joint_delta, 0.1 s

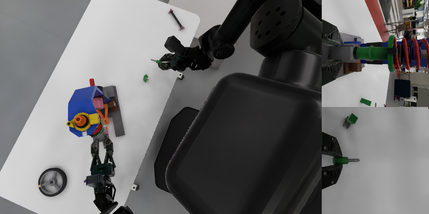R joints -28 -72 100 -107 -78 -27 -37, 306 -338 49, 66 -1 -75, -4 -100 -3, 15. L joints 0 33 -32 -74 19 -22 -32, 401 92 102, 51 -81 -30, -85 -53 -2, 26. Camera 161 16 958, 7 -16 -98, -93 -38 0

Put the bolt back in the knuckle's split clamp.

R478488497450523538486485 L500500500500500500500474
